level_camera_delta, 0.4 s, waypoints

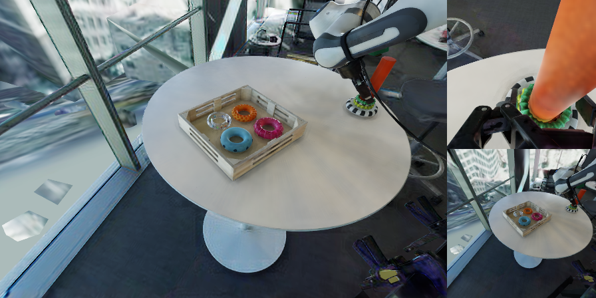R 517 419 659, 69 70 -19, -24 -3 -97, 71. Camera 479, 1 73 69, 100 -1 0

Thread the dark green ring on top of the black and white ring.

R461476511504501501508
